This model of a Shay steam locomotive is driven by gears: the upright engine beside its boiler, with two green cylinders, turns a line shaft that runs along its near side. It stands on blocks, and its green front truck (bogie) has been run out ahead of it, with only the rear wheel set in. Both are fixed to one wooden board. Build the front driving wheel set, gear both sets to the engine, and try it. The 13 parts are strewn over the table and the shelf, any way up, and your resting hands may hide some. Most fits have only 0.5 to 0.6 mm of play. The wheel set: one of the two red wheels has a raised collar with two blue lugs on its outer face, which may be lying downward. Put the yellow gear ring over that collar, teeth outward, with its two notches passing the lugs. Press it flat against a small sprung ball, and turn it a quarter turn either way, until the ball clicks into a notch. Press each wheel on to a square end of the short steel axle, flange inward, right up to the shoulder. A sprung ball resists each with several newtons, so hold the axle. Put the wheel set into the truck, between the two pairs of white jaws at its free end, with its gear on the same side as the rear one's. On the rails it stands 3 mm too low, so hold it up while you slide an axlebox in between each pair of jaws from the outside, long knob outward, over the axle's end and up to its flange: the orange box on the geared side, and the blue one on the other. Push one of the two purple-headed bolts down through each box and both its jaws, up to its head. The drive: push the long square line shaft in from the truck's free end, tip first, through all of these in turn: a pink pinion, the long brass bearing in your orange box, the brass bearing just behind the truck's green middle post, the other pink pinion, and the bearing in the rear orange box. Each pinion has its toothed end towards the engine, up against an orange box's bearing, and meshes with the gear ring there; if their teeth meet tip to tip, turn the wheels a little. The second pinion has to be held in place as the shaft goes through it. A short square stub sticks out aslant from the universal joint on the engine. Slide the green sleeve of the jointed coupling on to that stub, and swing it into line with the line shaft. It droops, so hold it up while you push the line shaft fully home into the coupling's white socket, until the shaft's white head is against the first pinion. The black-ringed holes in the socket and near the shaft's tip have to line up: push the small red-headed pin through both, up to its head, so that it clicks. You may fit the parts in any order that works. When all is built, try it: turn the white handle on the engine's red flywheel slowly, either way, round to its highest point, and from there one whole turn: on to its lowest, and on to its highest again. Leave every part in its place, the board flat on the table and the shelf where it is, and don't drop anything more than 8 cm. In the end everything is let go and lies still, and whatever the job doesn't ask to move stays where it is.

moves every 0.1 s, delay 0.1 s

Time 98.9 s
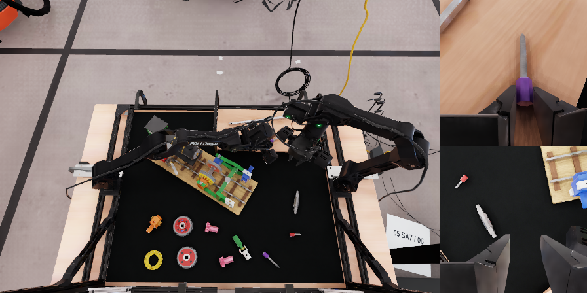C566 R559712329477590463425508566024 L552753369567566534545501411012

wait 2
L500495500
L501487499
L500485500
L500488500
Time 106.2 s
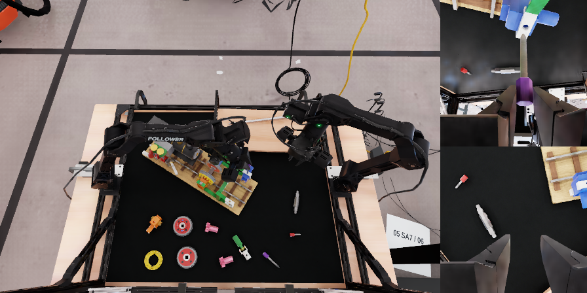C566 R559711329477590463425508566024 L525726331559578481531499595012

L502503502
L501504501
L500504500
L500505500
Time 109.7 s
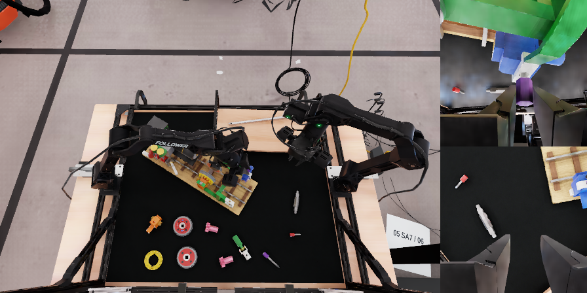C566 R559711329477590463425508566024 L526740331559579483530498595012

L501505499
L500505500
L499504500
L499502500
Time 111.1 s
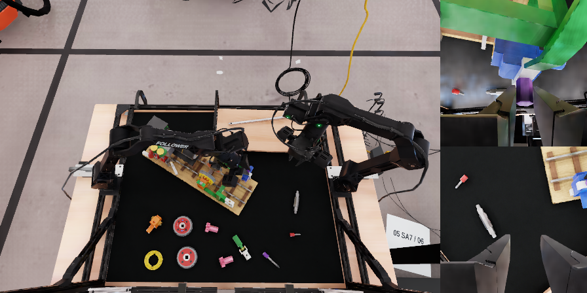C566 R559711329477590463425508566024 L526742331560578482530498595015

L500501499500500500505
hold
hold
hold
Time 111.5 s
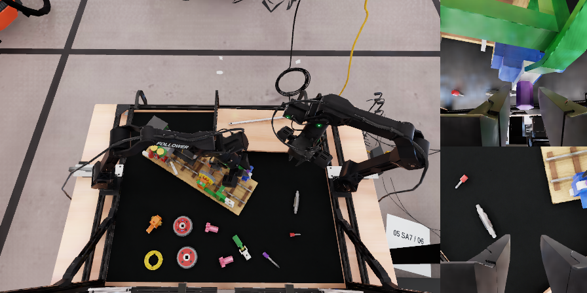C566 R559711329477590463425508566024 L526742331560578483530498595021

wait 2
R496502497 L498496501
R491504493 L495493502
R488505492499500501500 L493492502
R488505492 L493493503
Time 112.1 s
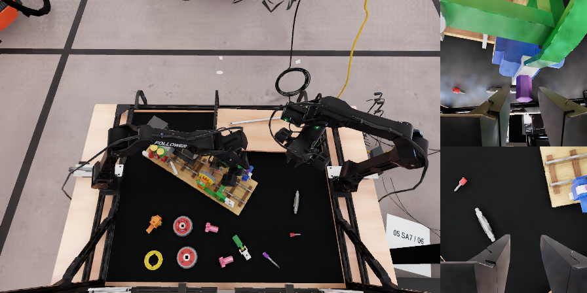C566 R557712327476590463425507566024 L524740331560578483530498595021

R490505493499500501500 L494492502
R489505492499499502500 L493493503
R489505492 L492493504
R488504491499499501500 L491492504
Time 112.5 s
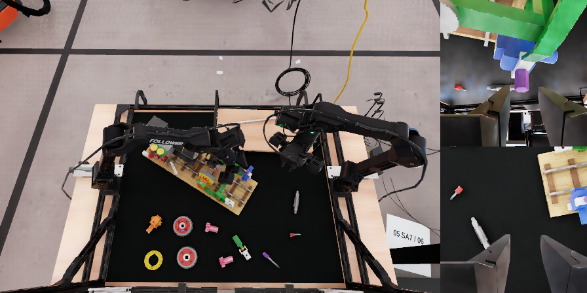C566 R552714324475589462425507566024 L522737332560578483530498595021

R488504491 L491492504
R488505492499500501500 L492491504
R488505492499500502500 L491492503
R488505492 L492492504
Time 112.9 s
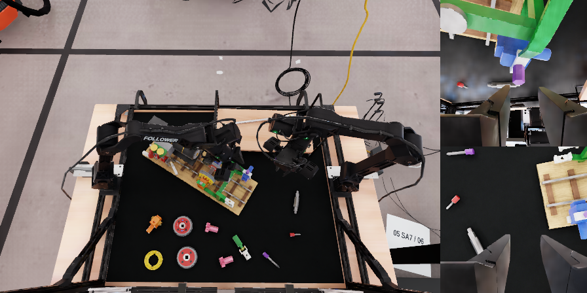C566 R547716321473588461425506565024 L518733334560578483530498595021

R492503494 L494495503
R492503494499499500500 L492496503
R490504494499499501500 L490494503500499500500
R488505492 L488494503
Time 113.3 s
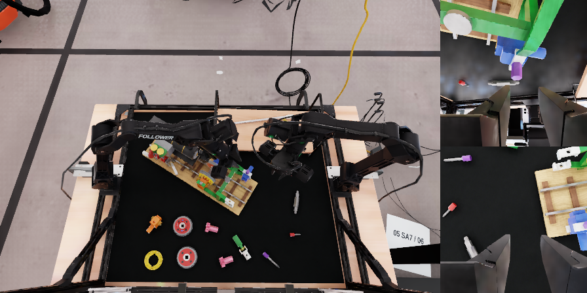C566 R544718318473588460424506565024 L516731335560578483530498595021

R488504491499500502500 L489492504
R488504492 L489492504
R488505492498500501500 L489493503
R489505492 L488494504
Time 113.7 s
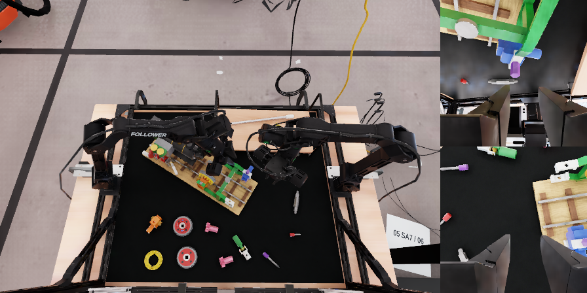C566 R539719315472587459424506565024 L511727337560578483529498596021

R490504494 L491495503
R490503493499499501500 L490495502
R489504492 L488495502
R489505492499500501500 L487495503500500501500
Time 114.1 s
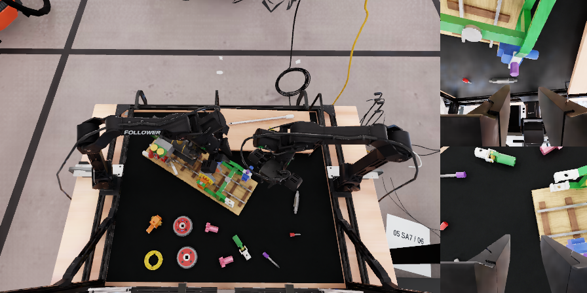C566 R535721312471586457423506564024 L507724338560578483529499596021

R488504492499500502500 L488495503
R488505492 L488495503
R488505491499499501500 L487495502
R488505491 L487495502
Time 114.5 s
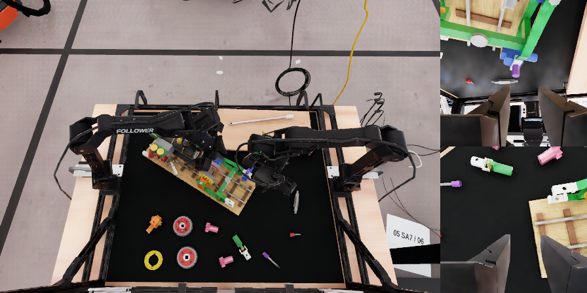C566 R531723309470585456423505563024 L502722339560578483529499596021

R491503494 L490496502
R491503494499500501500 L489497502500500501500
R489504493 L487497502
R488505492499500501500 L486496501500501501500
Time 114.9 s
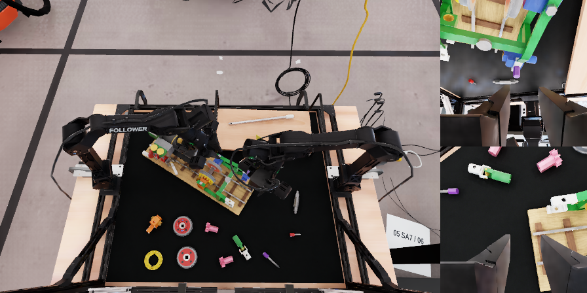C566 R527724306469584455423505563024 L498720340559579483529499596021

R488503492499500502500 L486496501
R489504492 L486496501
R489504492499499501500 L486497502
R489505492 L486497502500500501500
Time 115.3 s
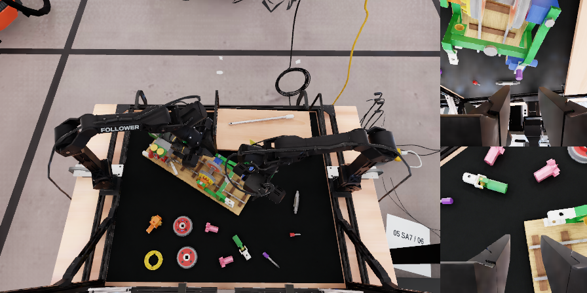C566 R522726303468583454422505563024 L492718341559579482530499596021

R489504493499500502500 L486496501
R489503493 L486496502
R489504493499500501500 L486498502500501501500
R489504492499499501500 L486498502
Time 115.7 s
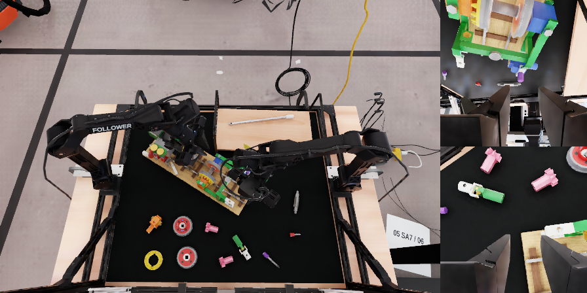C566 R518728300467582453422504563024 L487716342558579482530500595021

R489504492 L485497501
R489504492 L485498501
R488504492499500501500 L485498502
R488504492 L485498502500501501500
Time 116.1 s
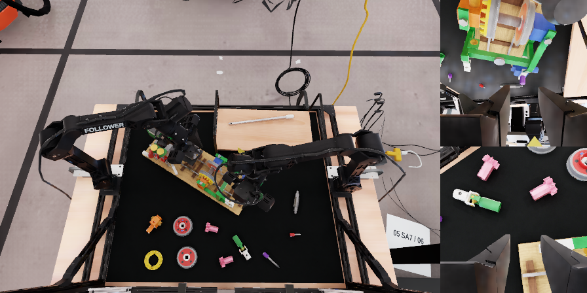C566 R513730296466581452421504562024 L480715342558579482530500595021

R489504493499500501500 L486497501
R489503492499499502500 L486498501
R489505492 L486499501
R489504492499500501500 L485498501
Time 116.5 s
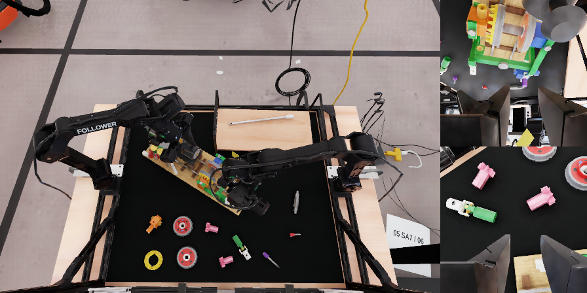C566 R509731294465580451421503561024 L475714343557580481531500595021

R489503492499500501500 L485499502
R489504492499500501500 L485499502501501501500
R488504492499499502500 L485498502
R488504492 L485498502
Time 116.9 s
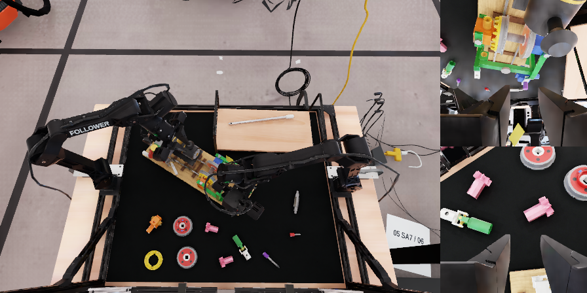C566 R504733290464578449421503561024 L469713344557580481532500595021

R489504492499500501500 L486498502
R490504493 L486500502
R489504493499500501500 L486500504
R488504492 L485500504
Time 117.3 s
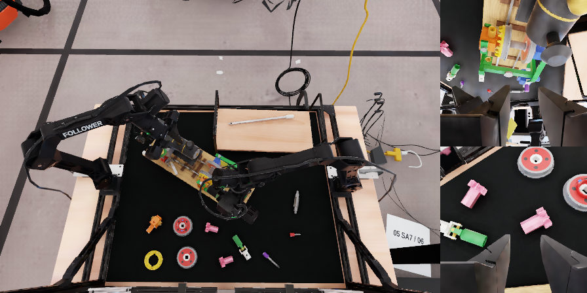C566 R500735288463577449421503561024 L464712345557580481532500595021

R488504492499499502500 L485500504
R489504492 L486500504
R488504492499500501500 L486500504
R488503492498500501500 L486500504
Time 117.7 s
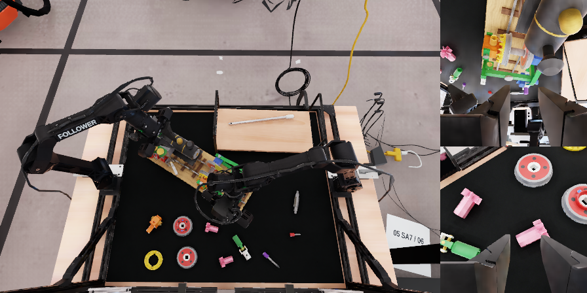C566 R495737284462576447420502560024 L458711347557580481532500595021

R490504493 L487500504
R490504492499499501500 L489500504
R489504491 L490501505500500499500
R488504491499499502500 L491502506
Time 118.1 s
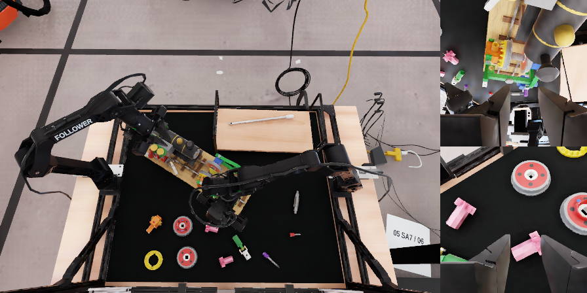C566 R491739281462575446420502560024 L453711349558579481532500595021

R488504492 L492501505500499499500
R489504493 L492501505
R490503493499500501500 L492501504
R492503494 L493501504
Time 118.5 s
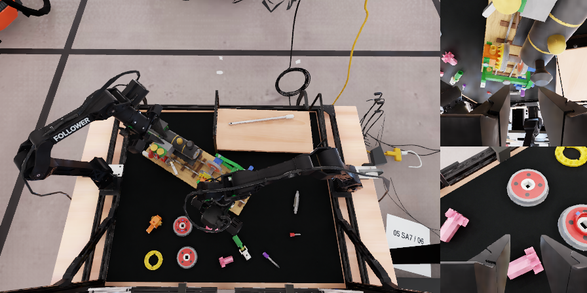C566 R487740279461574445419501559024 L450711351559579481531500595021

R492503494 L494501504500500499500
R493502495 L495501503
R496501497 L497501501
R496501498499500501500
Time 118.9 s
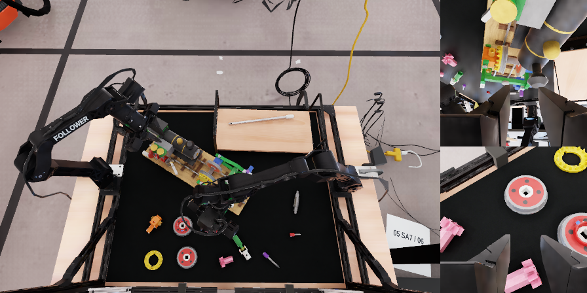C566 R484741276460573444419501559024 L448711352560578481531499595021

R495501497
R494502497
R495501497
R496501497
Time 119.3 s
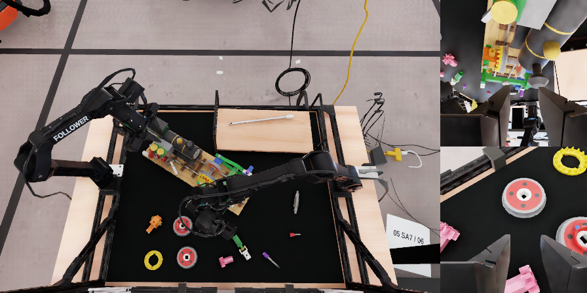C566 R482742275459572444419501559024 L448711352560578481531499595021

R496502498
R496502497499499501500
R496501497
R496501497
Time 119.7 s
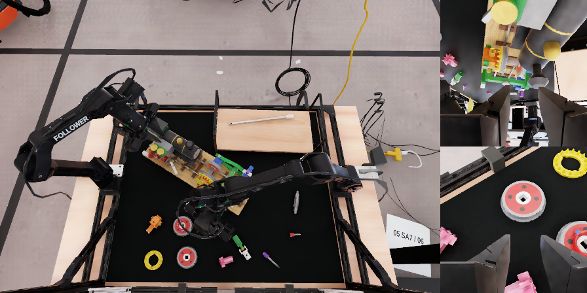C566 R481743274459572443419501559024 L448711352560578481531499595021

R496501497
R496502498
R496501497
R496501497
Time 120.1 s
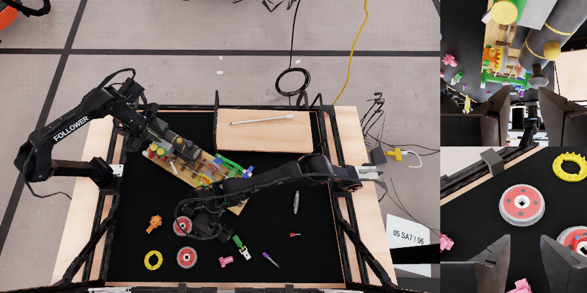C566 R479743273459571443419501558024 L448711352560578481531499595021

R496502497500500501500
R498503499
hold
hold
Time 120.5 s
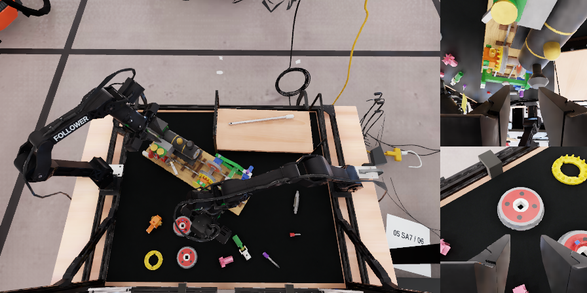C566 R478743272459571443419500558024 L448711352560578481531499595021

hold
hold
R503500502500500500510 L502502495501501501540
R505499502501500499510 L503505490502502503540
R507498503501500499507 L503507486502502503540
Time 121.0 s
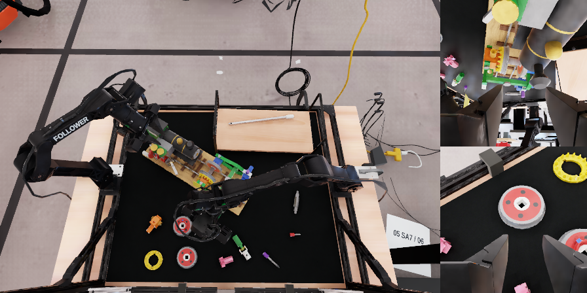C566 R479744273459571443419501558033 L449712350558579481533498595053

R506497503501500500500 L503507487501502503527
R506498503502500500500 L503506488501502503515
R504498503 L503506488502502503505
R504498502 L503506487502503503500
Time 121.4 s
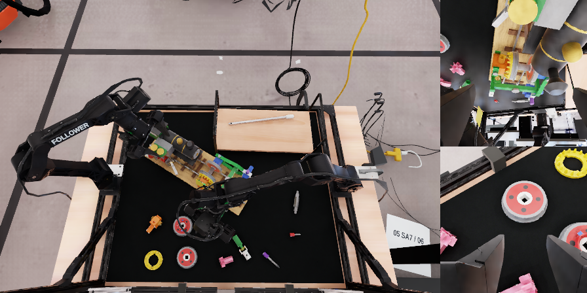C566 R481743274460573445419500559034 L450715345554582482535498593079

R505499502501499500500 L503506486502503504500
R505499503 L502507487502502504500
R504498503 L503508487502502503500
R504499502501500499500 L503507488502502503500
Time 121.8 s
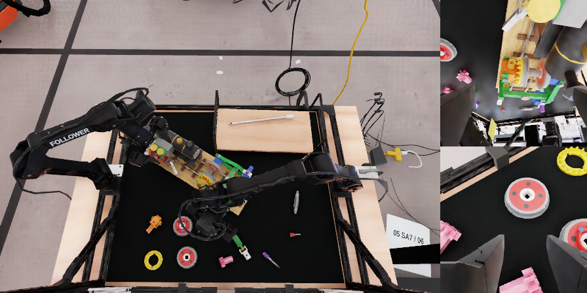C566 R483742274460573445419499558034 L451718340549585482539497592079

R503498502 L503507487502503504500
R502498501 L502505491501502503500
R503498501501499500500 L502505491501502502500
R504499502 L502506489501502503500
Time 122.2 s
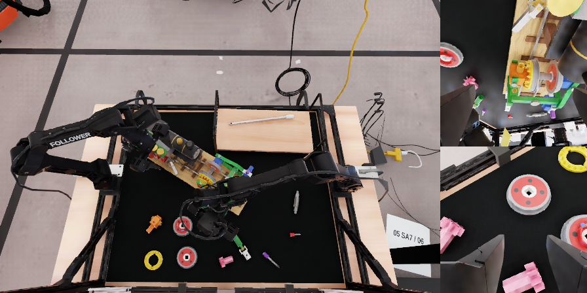C566 R484742275461574446418500558034 L452719336545587482543496590079

R505499502 L503507487502502504500
R504499502501500500500 L503507487502502504500
R504499502 L503507487502502503500
R504497502501500500500 L503507487502503503500
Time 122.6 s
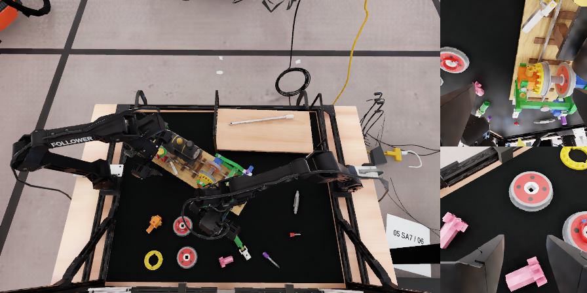C566 R486741276461575446418499558034 L453722330541590484546495589079

R505499502 L503507487502503503500
R503499502 L502506490501502503500
R503499502501499500500 L503506490501501503500
R504498502 L503506489502502503500
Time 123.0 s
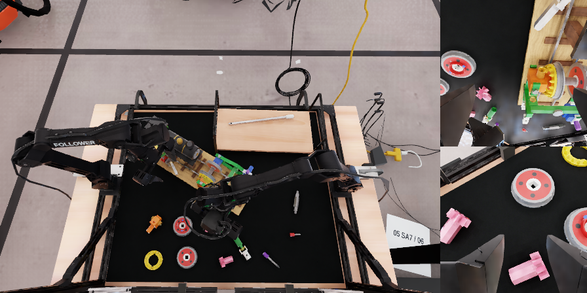C566 R488741276462576447418499557034 L454724326537592484549495587079

R504498502502500500500 L503506487502502503500
R504499501 L503506487502502503500
R504498502 L503507487502503504500
R505499502501499499500 L504507487502503503500
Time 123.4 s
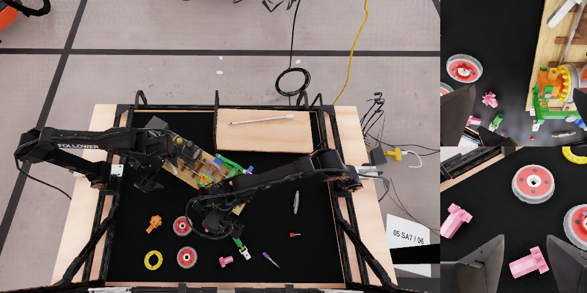C566 R489741277462577448418498557034 L455727320531594486552495585079

R505499502 L503506487502502503500
R503498501 L502505490501502503500
R503498502 L502505490502502503500
R504499502501500500500 L504505489502502503500
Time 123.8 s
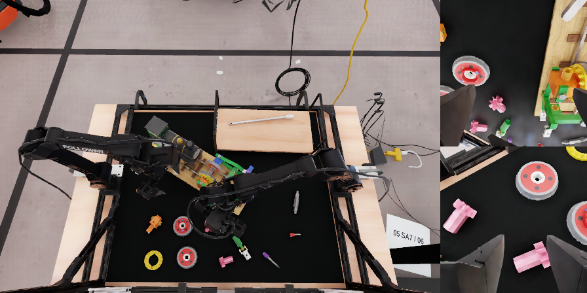C566 R491740277463578449417498556034 L456729316528595487555495584079

R504498502 L503507486502503503500
R504498502 L503507488502502503500
R505499502501500499500 L503506487502502503500
R504499502 L503506487502503503500
